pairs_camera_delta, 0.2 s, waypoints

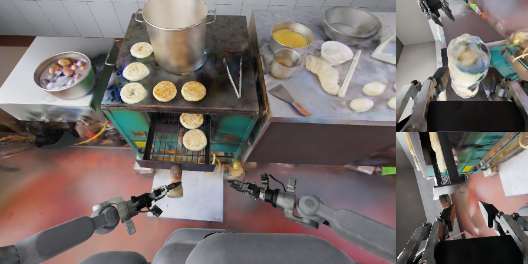R 141 220 800, -82 -14 55, 38 59 71, 49. L -85 225 802, 85 -30 42, -27 45 85, 57. Camera 948, 0 -48 -88

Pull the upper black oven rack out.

R: position x=+0 y=+0 z=+0 rotation rx=+0.0 ry=+0.1 rz=+0.0 grip=+1 | L: position x=+0 y=+27 z=-17 rotation rx=-0.1 ry=+0.4 rz=+0.1 grip=-9
